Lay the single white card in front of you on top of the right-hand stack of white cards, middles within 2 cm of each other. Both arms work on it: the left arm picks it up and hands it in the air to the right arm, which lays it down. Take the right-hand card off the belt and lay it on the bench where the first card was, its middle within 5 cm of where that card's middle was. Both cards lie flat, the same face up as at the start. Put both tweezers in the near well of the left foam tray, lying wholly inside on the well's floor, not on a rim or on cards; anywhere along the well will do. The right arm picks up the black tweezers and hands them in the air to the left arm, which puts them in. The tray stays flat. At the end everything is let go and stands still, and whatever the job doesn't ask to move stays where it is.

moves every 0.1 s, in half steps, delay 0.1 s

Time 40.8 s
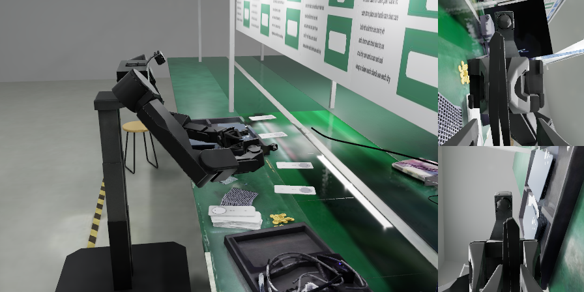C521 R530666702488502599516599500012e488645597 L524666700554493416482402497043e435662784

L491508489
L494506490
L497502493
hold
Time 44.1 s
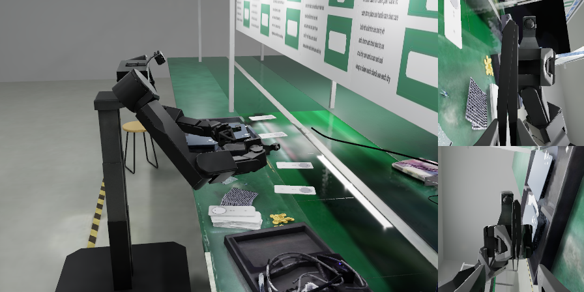C521 R533667696488508599518598494041e485648595 L515671726556512418489403478012e420652799

R533514469476518495509 L438502637538498508490e418414569
R530518474468516492506 L439508634536496509490e419418556
R535522470464516491510 L442506635537494506490
R540514470463514490507e509478485 L439508639541496509490
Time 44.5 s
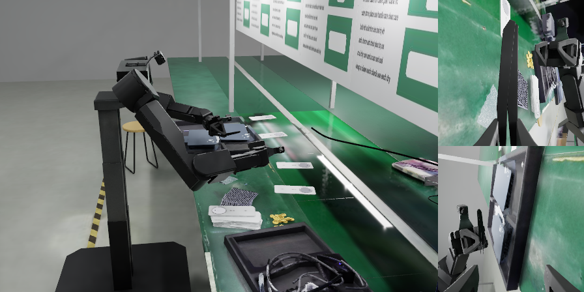C521 R541672690501530596519594471052e484647592 L503673752557535425496411456012e406634812

R539516473463514490511e510482494 L442508641541496511490
R538514477468516492507 L442510640540496512490e457390531
R540514477466516491511 L443514643540494512490e464394524
R541514474463516490507 L446516651539492510490
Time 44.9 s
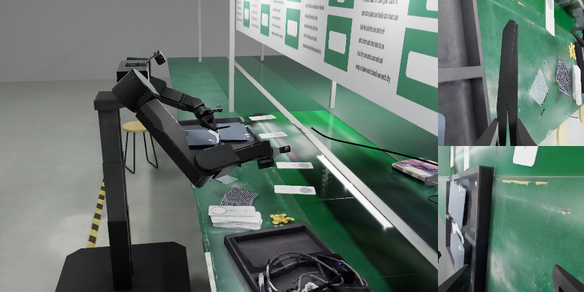C521 R549676685514553584518582445065e487642591 L492674777555556438502425434012e399611820

R538520471461516490511 L446514655539494510490
R536522472462514492507 L445514658538494512490
R537522476464514491511 L445514658536492513490
R539522479464516491507 L445514658537492515490
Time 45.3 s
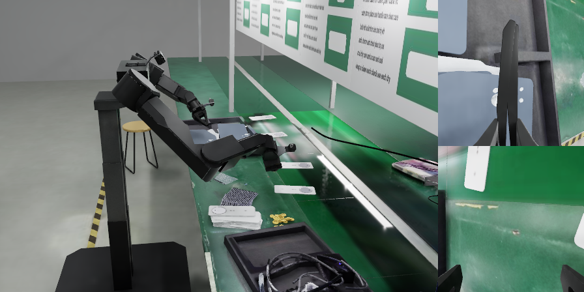C521 R558681678528572563515562423077e492636593 L482675804556569454507441420012e402589822

R538526477462516492511 L439516660540496518490
R538528486462514492507 L437518659537494515490
R539526486465516493510 L437516659536492513490
R542528480463516494507e527492554 L441508659535492511490
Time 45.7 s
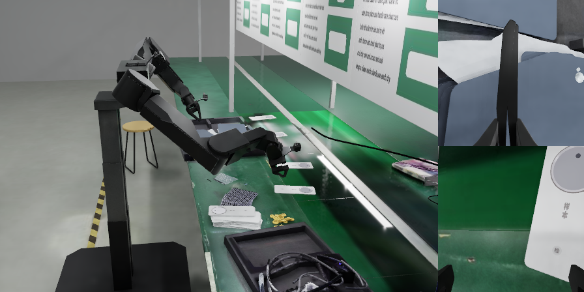C521 R567685672539584538507538408090e498631599 L470679832549583472513462409012e413576821

R541530478463516494510e524494557 L449500658536494509490
R534536483465518495507 L451500657535492507490
R528536484467516494500 L456504633529492503490
R523534484470514495500 L464502615524492501490
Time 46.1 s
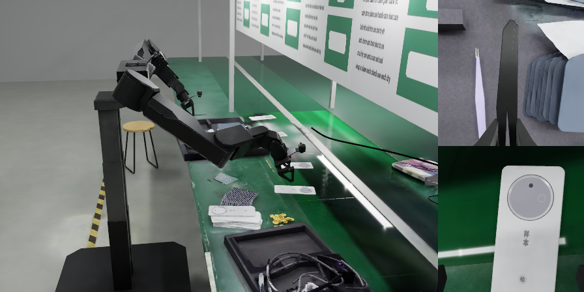C521 R574690668546588512497515401099e502630609 L460680859543590493516485402012e408582822

R520532485474510496500 L480520580522492500490
R514528487480508498500 L502534556520488491490
R511520489484508498500 L511534521512492493490
R508514494488506498500 L511528506507496497490
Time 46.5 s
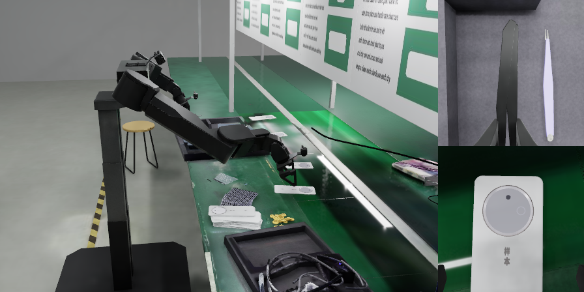C521 R577694665548588497491502400099e505629616 L456686869541591505519497402012e399594822

R506508498493502499500 L506514504
R503504501 L506506500
hold
hold
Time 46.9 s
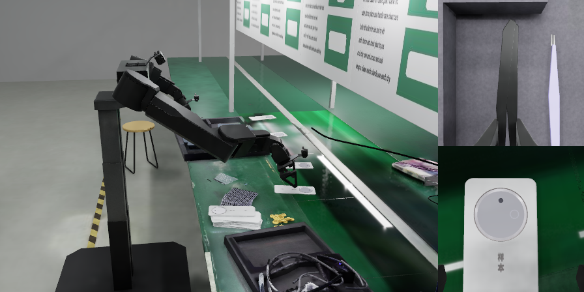C521 R578695664548587494489499401099e505629619 L457688870542591508520500402012e397598822

L497500503
L497500503
hold
hold
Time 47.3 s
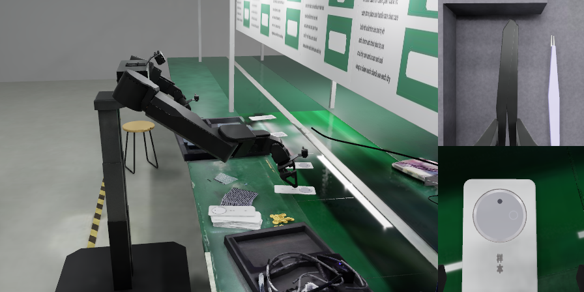C521 R578696664549587493490498401099e505629619 L457689870541591508520500402012e397598822

hold
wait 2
R502510504 L498514501
R504522509 L498526501
R502530510 L504540498
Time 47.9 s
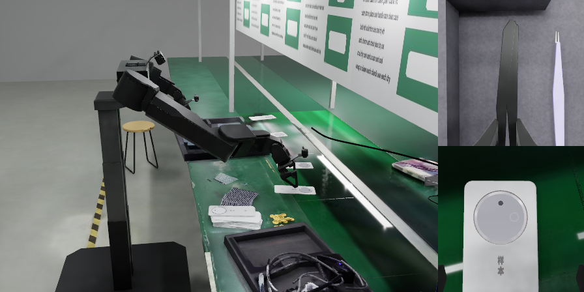C521 R578696665550587493489497401099e505629620 L456690871541591509520501402012e397599822

R499530507 L503546497
R496526500 L504530500
R491528495 L503520501
R490528498 L503516503
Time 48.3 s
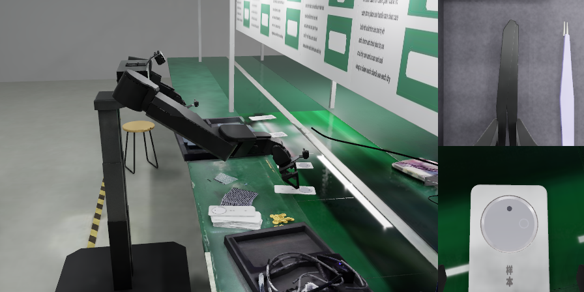C521 R580698666550586492490497401099e505630624 L456697870541591508520500402012e397607821

R489528500 L506520500
R490526502 L505522496
R491520499 L504514498
R491522499 L504506500499500498519
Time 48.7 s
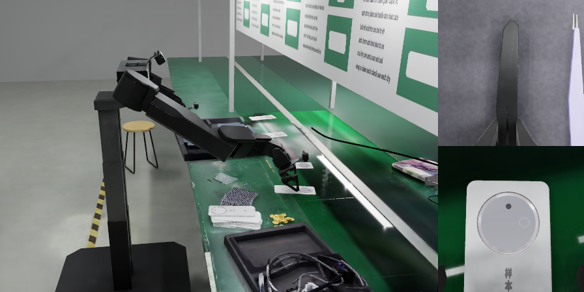C521 R580701666550586492490496401099e505631625 L456701870540591509520500402012e398610820

R491524499 L506502500499500498519
R489528500 L506504498499500498516
R489530500 L505504496
R491524499 L505504496
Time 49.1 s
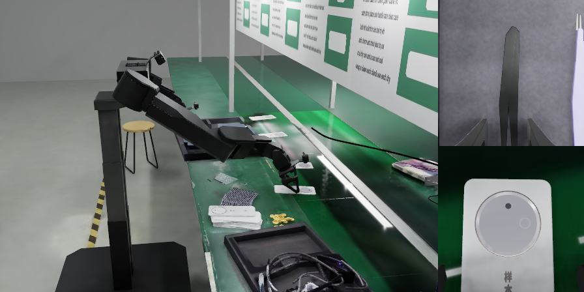C521 R580703666551586492490496401099e505632625 L456701871541591509521500402029e398611820

R491516499 L505502496
R491512499 L505502496
R491512499 L503502497
R491512499 L504500498
R491512499
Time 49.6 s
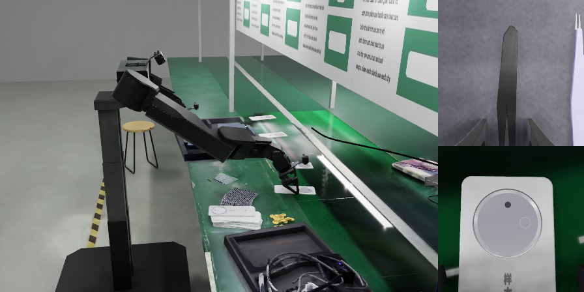C521 R580704666550586492490496401099e504633626 L456701870541591508520500402029e398611820

R491510499
R492510501
R494508500
R493508499
R494508500
R495508498
R495508498
R493508499
R493508499
R495508498
R495508498
R495508498501500502481 L500494500
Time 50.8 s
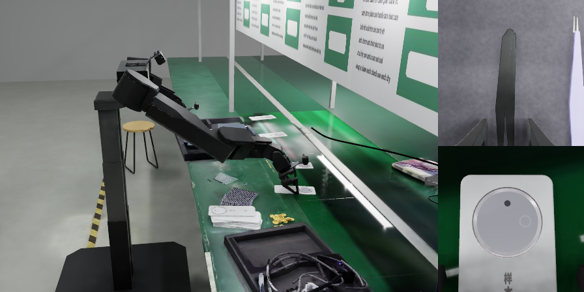C521 R580704666550586492489497401099e504633626 L457701870541591508520500402029e398611820

R495508498501500502481 L500488500
R494508496501500502477 L502472499
R497506493498502501489 L499462498
R498506494498502501493 L503440503
